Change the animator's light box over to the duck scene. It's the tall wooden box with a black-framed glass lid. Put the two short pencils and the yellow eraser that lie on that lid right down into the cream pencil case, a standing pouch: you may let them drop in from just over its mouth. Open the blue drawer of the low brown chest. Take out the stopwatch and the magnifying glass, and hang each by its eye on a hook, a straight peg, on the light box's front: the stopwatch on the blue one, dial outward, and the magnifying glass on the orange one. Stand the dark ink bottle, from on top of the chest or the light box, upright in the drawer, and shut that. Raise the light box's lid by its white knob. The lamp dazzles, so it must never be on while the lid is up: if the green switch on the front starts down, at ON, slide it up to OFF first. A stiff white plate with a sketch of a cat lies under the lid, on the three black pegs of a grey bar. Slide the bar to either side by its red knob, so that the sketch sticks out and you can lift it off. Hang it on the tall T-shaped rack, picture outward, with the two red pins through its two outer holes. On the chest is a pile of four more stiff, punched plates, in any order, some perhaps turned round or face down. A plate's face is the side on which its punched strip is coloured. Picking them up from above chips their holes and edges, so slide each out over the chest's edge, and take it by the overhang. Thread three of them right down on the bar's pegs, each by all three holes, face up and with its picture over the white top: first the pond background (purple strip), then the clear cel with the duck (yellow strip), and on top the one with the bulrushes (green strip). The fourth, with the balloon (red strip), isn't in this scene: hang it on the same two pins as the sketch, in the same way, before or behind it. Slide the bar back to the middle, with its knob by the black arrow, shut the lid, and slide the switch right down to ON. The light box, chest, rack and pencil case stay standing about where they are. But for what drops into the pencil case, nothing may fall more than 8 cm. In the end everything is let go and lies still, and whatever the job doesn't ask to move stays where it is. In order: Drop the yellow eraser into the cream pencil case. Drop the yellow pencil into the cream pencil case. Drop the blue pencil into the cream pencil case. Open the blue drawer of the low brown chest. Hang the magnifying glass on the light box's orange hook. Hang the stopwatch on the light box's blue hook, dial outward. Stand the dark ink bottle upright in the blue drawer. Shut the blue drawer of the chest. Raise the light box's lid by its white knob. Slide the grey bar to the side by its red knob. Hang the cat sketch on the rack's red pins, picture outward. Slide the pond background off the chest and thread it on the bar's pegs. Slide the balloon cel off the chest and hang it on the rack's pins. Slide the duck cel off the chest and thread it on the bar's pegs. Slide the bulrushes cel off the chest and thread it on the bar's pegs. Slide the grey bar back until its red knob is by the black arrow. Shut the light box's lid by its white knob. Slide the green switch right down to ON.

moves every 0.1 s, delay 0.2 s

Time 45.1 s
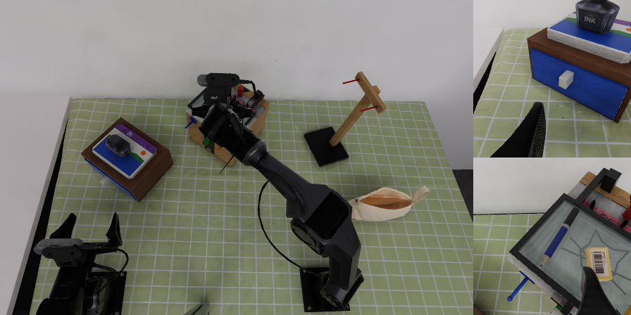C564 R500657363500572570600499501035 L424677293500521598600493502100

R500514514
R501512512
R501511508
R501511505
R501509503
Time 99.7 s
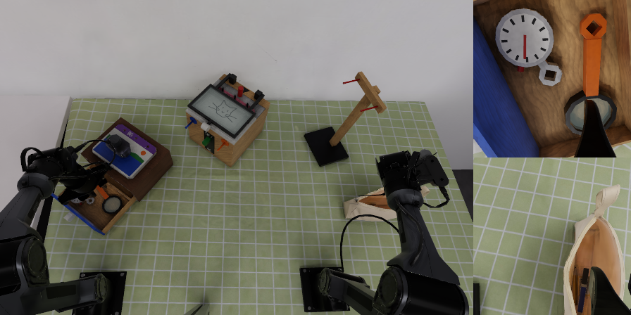C564 R623671310558581510517500401022 L415698316503599513572488568030

L499511500
L499509500
L499509500
L499507499
L499507499
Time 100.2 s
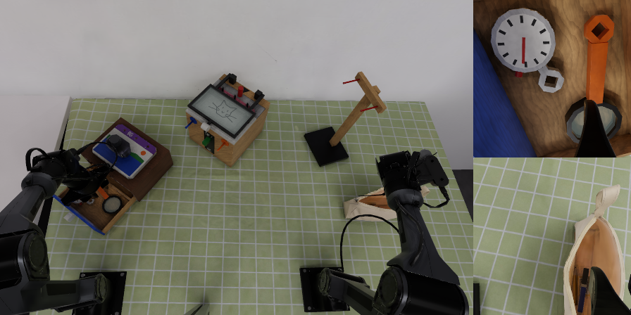C564 R623671310558581510517500401022 L415700316503599513572489569030

L499506499
L499506499
L499505499
L499505500
L499505500
L499505500
L499505500
L499505500
L499504499
L499503499
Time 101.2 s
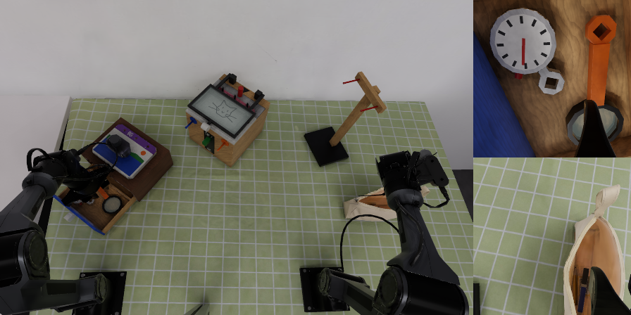C564 R623671310558581510517500401022 L415701316503599513572489569030

L499502499
hold
hold
L499504500
L498507500
L498508500
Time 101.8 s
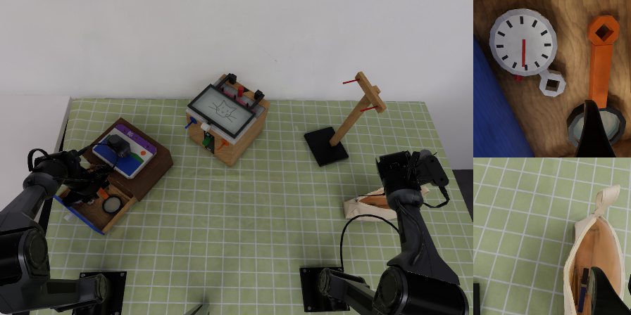C564 R623671310558581510517500401022 L415702316503599513572489569030

L498507500
L498505500
L498504500
L498503500
L498503500
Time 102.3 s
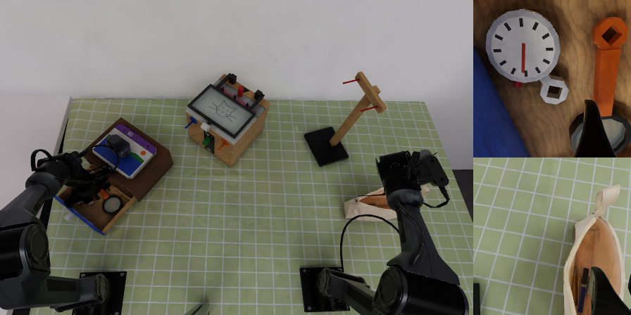C564 R623671310558581510517500401022 L414704316502599513572489569030

L498502500
L499501500
hold
hold
hold
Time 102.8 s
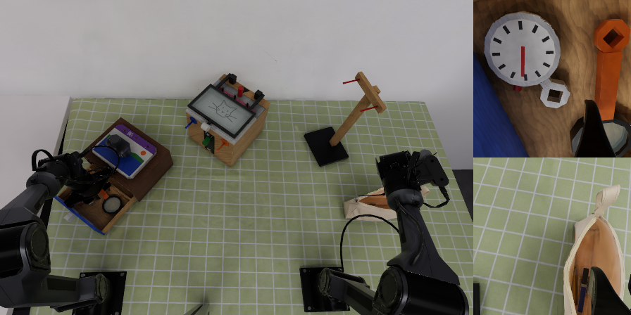C564 R623671310558581510517500401022 L414705316502599513572489569030

hold
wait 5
L499505500
L499509500
L500510500
L500508500
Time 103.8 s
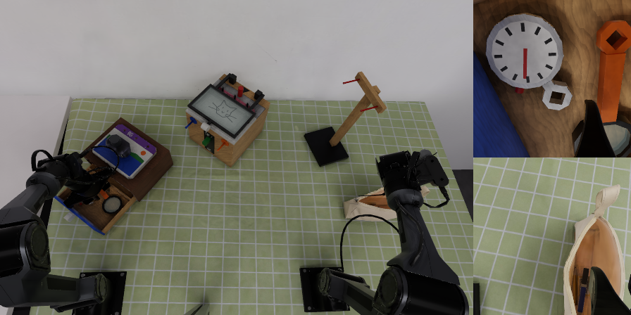C564 R623671310558581510517500401022 L414706316502599513572490569030

L501506501
L501505501
L501506500
L501507499
L501507499
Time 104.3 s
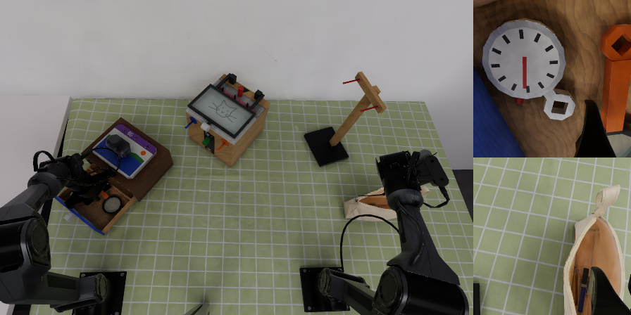C564 R623671310558581510517500401022 L413708316502599514573489567030

L501507499
L501507499
L501507499
L501506499
L501507499
L501507499
L501506499
L502503499
L502500499
L502498499
L501496499498497500500
L501495498498497500500
L501495499
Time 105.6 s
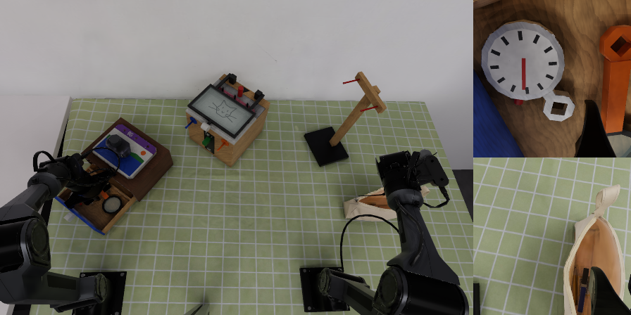C564 R623671310558581510517500401022 L413708316502599514573489568030

L502494500
L501493501
L501493502
L501494502
L501494502
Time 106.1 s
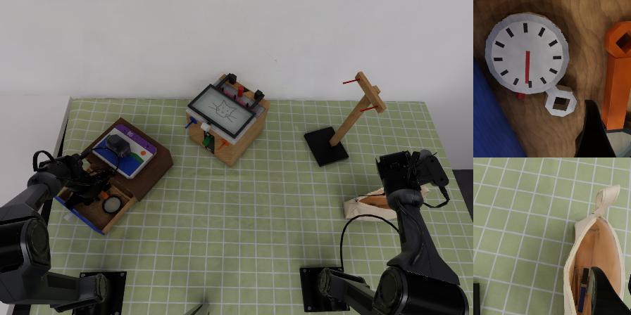C564 R623671310558581510517500401022 L413707316502599512571490569030

L501494501
L501494502
L501494502
L501495502
L501495501
L501495501
L501495501
L501495501
L501495501
L501496501
L501497501
L501498501
hold
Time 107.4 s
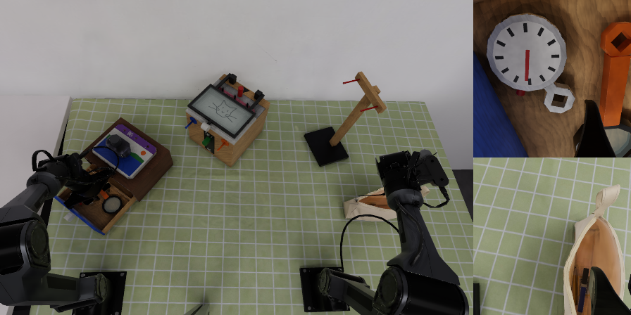C564 R623671310558581510517500401022 L413706316502599513571490569030

hold
L501502501
L502505501501502500500
L502507501
L501509500
L501509499
L501508499
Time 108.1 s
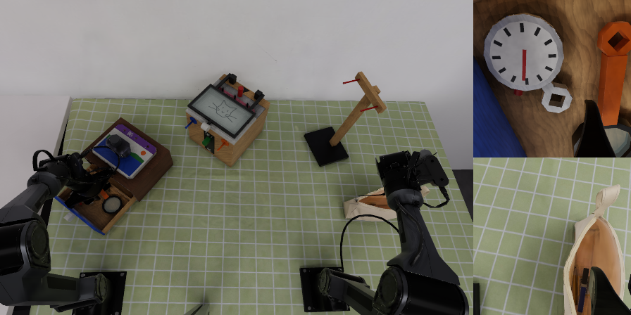C564 R623671310558581510517500401022 L414707316502599513572490569030

L501507499
L501507499
L501507499
L501506499
L501506499
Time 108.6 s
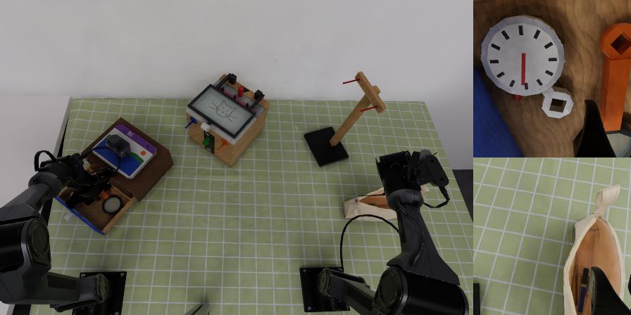C564 R623671310558581510517500401022 L414708316502599513572490569030

L501506499
L501506499
L501506499
L501506498
L501506498
L501502498
L501498497
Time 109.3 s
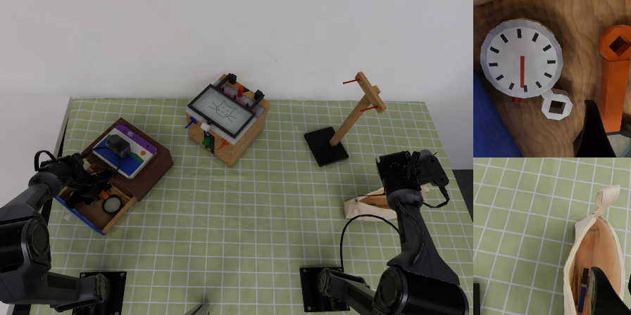C564 R623671310558581510517500401022 L414708316502599514573489568030

L501497497
L501495497
L501494498
L500494499
L500494500
L500494500
L500495501
L499496501
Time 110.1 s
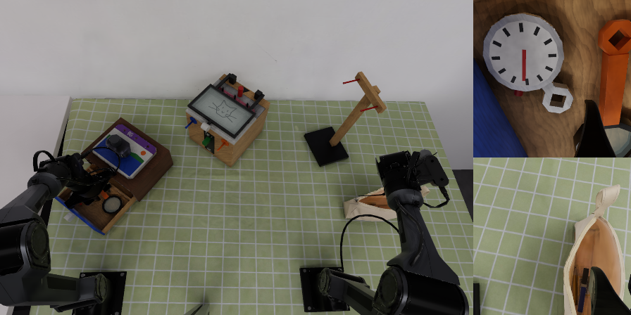C564 R623671310558581510517500401022 L414706316502599513573490568030

L499497501
L500497500
L500497500
L499497500
L500497500
L500497500
L499497500
L499498500
L500498501
L500497501
L499497500
L499498500
L500498500
L500498500
L499498500
L499498500
L500498501
L500498500
L499498500
L499498500
L499498500
L499498500
L499498501
L500501501
L500505501500499499500
L500507501
L500509500
L500508500
L500508500
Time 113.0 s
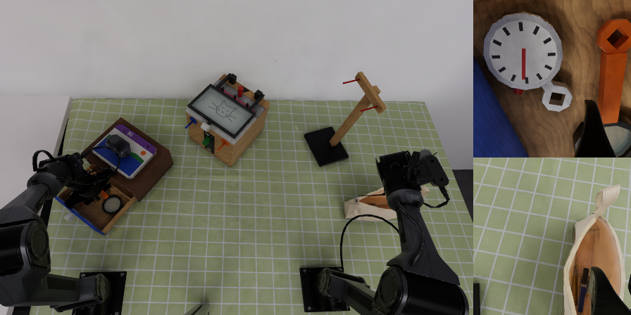C564 R623671310558581510517500401022 L414707316502599513573490568029

L500507500
L500507499
L500506499
L500505499
L500505499
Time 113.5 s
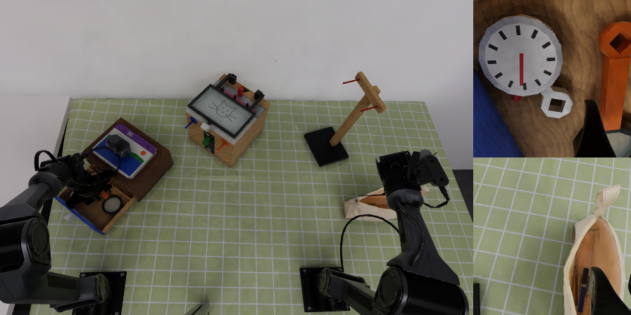C564 R623671310558581510517500401022 L414708316502599513573489568029

L500505499
L500505499
L500505499
L500505499
L500504499
L500504498
L500499500
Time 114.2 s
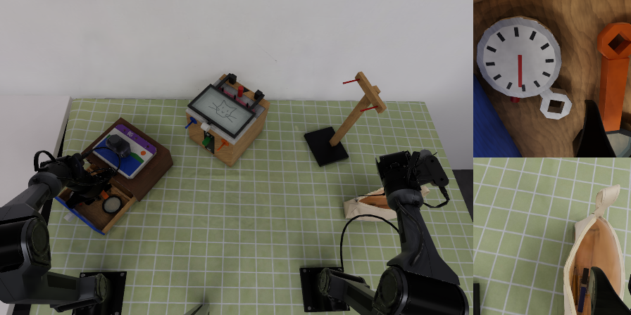C564 R623671310558581510517500401022 L414708316503599514573489568029

L499493502501500499500
L497494505501499496500
L495495509502498493500
L495496510502498492500
L496498508501499492500
L498498506500500494500
L499498504500500496500
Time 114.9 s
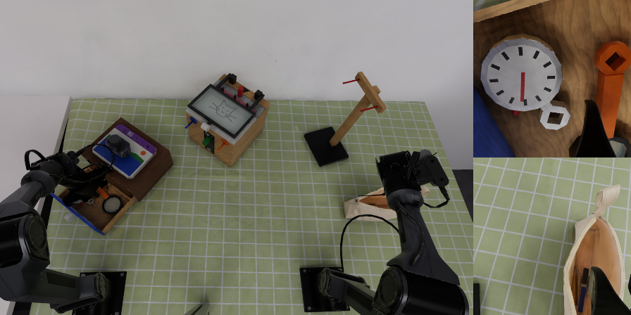C564 R623671310558581510517500401022 L412707319509598517569482570029

L500497504
L500497503500500497500
L500497502
L500498501
L501498501
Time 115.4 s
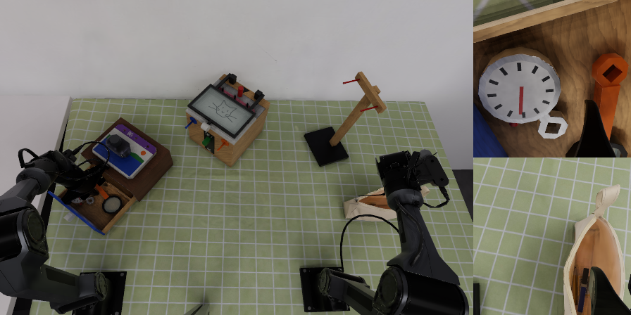C564 R623671310558581510517500401022 L411707320513598517568479570029

L501498501
L501497501
L501497501
L501497501
L501497501
L501498501
L501498501
hold
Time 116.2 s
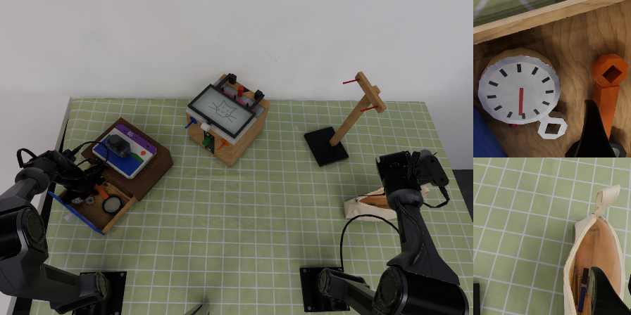C564 R623671310558581510517500401022 L411707320514598517568478570029

hold
L500502500
L500506500
L500506500
L500506500
L500506500
L499506500
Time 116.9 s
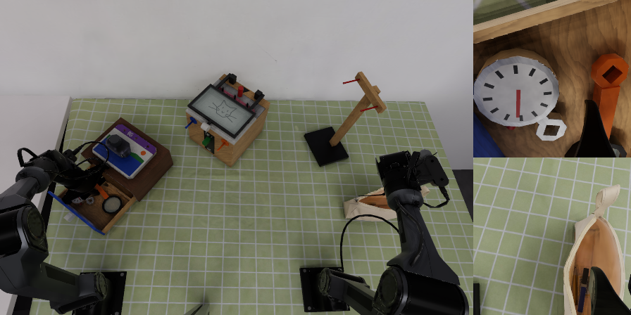C564 R623671310558581510517500401022 L412708320515598516568478570029

L499504500
L500503500
L500502499
L500502499
L500502500
L499502500
L499502500
L499502500
L499502500
L499502500
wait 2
